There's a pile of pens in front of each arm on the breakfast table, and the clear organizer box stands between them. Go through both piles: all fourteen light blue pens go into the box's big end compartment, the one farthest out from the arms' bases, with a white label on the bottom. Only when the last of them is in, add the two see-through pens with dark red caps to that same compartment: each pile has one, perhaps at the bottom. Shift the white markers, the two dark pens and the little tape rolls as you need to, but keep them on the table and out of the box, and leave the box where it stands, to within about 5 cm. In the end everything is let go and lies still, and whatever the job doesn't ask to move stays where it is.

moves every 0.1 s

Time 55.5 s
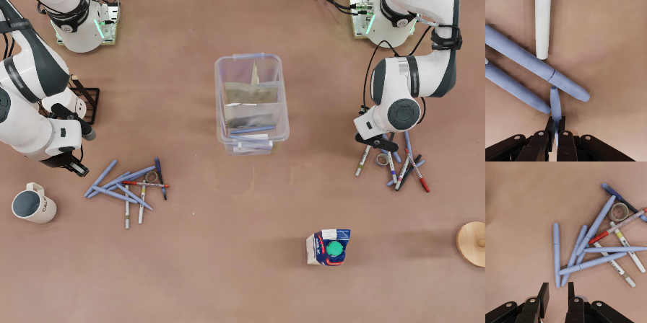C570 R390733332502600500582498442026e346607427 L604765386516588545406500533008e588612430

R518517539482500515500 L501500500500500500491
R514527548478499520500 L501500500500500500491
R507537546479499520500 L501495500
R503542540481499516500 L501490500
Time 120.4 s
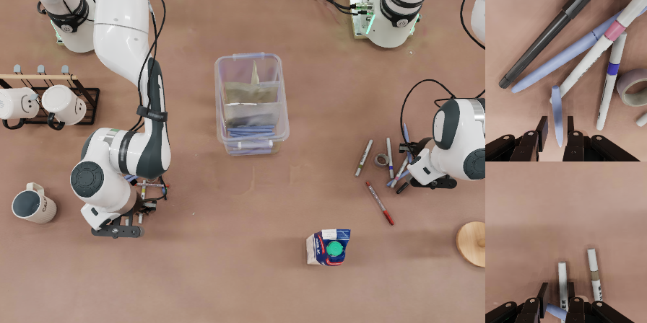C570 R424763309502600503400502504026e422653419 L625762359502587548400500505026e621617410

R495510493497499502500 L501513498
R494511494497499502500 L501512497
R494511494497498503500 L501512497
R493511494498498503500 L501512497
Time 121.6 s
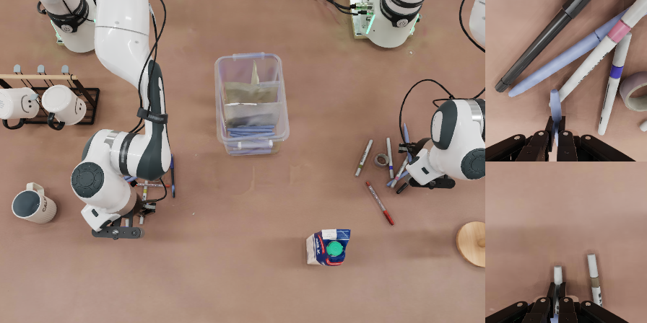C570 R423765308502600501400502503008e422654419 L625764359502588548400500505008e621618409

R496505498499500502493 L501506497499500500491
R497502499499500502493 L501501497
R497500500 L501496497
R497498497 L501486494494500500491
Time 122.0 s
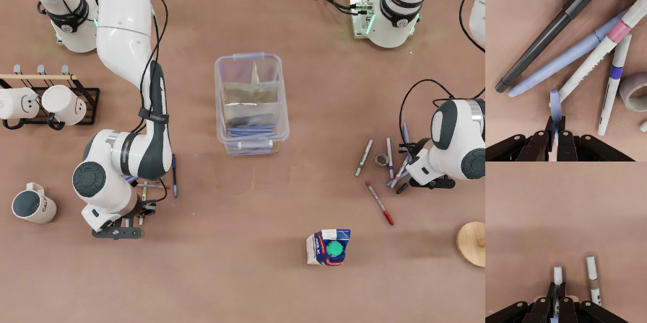C570 R423765307501600501400501503008e423655419 L625764359502588548400500505008e621617410

R497495495 L501476491489500500491
R497493483 L500451490484500501491
R498492471 L500426494482500501491
R499490459 L489406503485506501491
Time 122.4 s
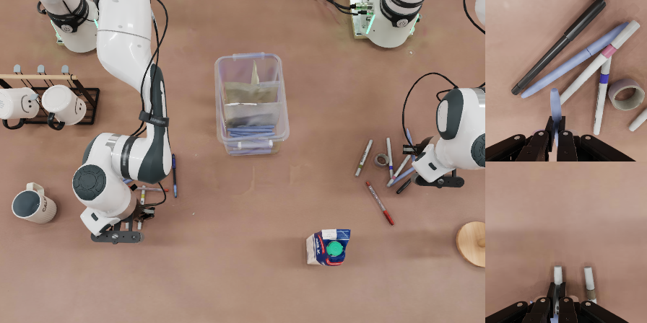C570 R422765303500600499400500501008e422657416 L625755352502594535400500505008e621611418

R499489453 L479396511489512501491
R499485457503502500493 L455395520491524501491
R500481463503502500493 L435399524492534502491
R501469476503502500493 L422413526492542503491
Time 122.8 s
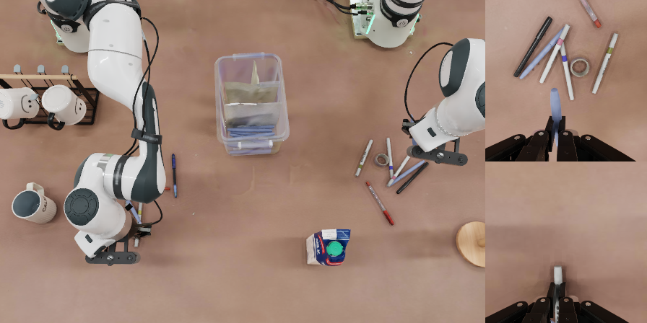C570 R421764291501600499400501501008e415663407 L611726353506597523404500526008e621600439

R502458486502502501493 L418425527493546503491
R494457493502503501493 L421450527493547503491
R485459497501503501493 L424470525494547504491
R466467498502503500493 L426486523495547505491
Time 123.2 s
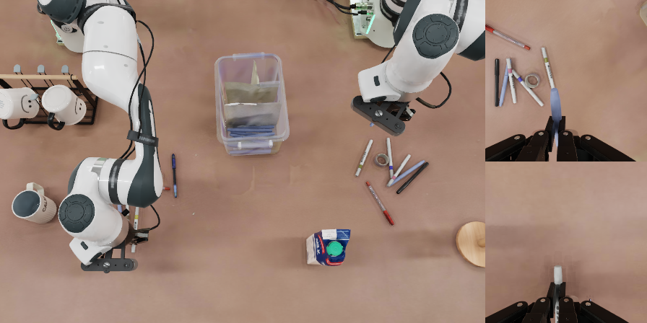C570 R420759287500600499400500500008e412664404 L582711359509599511425500567008e618596454

R450472498502503499493 L426494519495547506491
R446477500503503499493 L424496517495547507491
R450479502503503498493 L422496516496546508491
R469487505502502498493 L427495515498542508491
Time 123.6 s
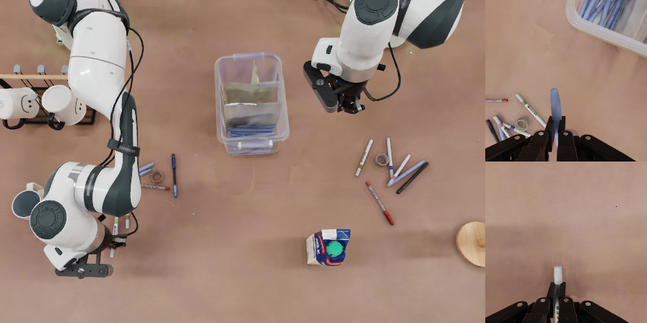C570 R405759284498600499400498502008e409664402 L558711365506600501464502593008e616596456

R485495507502501497493 L432496513500538508491
R498500508502501497493 L452497507501527506491
R502505506501501497493e501496502 L468496502502518504491
R501503503e501498501 L483495498503510503491
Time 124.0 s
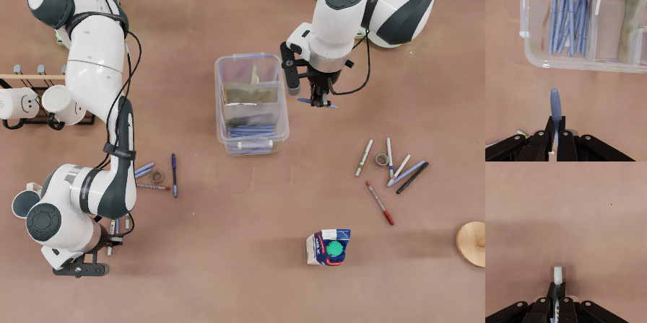C570 R403763286499600501400499501008e408664401 L545712368502600498489502599008e614597455

R499502500 L490494497503506503491
R498499499 L493494498503504503491
R499498499 L494493499502503502491
R499497499 L495493499502502502491
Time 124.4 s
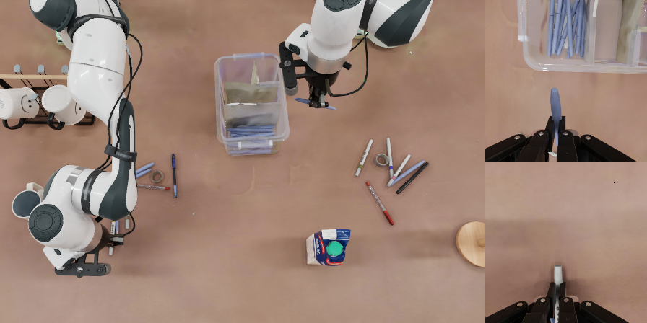C570 R403765286499600501400499501008e409666401 L544712368502600498491502600008e613597454

R499498499 L495493499502502502491
R499497499499502499518 L496494499502502502491
R499497499499502499518 L498496500
R499497499499502499518
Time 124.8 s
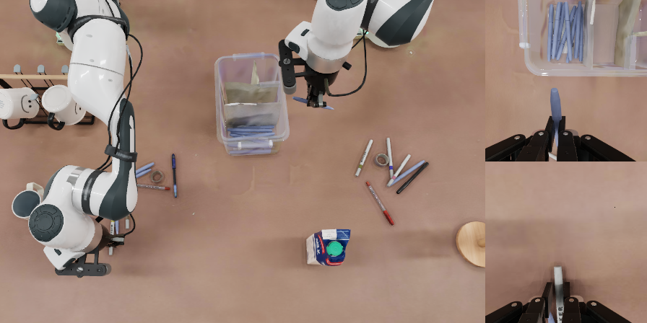C570 R403765286499600501400499501021e409666401 L542710367500600499493501600008e613597454

R499495499499502499509
R500489500
R500484500
R501464501
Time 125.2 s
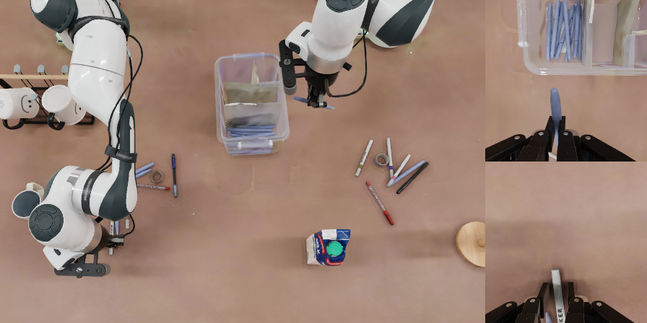C570 R403765286499600500400499502026e409666401 L543710367500600500493500600008e613597453

R501444501
R503422508501498498500
R504408517502495497500
R504414541503481498500
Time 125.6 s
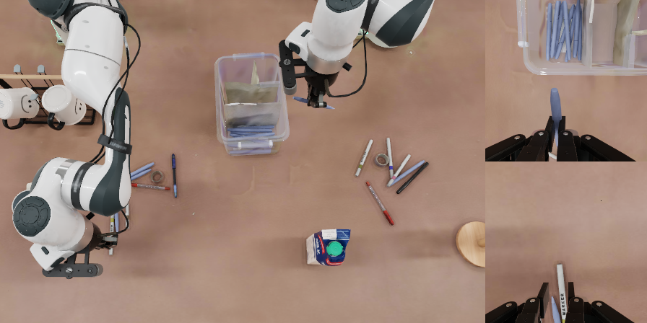C570 R403748284498600497400498497026e410659404 L543710367500600500493500600008e613597453

R503425563504469498500
R504451586505458499500
R505473602505451499500
R505489608505448499500
